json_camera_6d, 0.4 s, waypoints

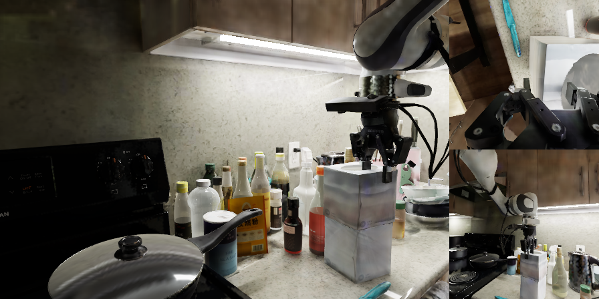R 341 59 644, 2 99 14, -38 -12 92, 50. Camera 396, -3 -99 -13
{"arm": {"position": [0.341, 0.059, 0.644], "rotation": [-0.925, 0.070, -0.374, -0.380, -0.121, 0.917], "gripper": 0.050}}

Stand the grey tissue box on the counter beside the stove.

{"arm": {"position": [0.339, 0.065, 0.651], "rotation": [-0.925, 0.074, -0.373, -0.380, -0.137, 0.915], "gripper": 0.050}}
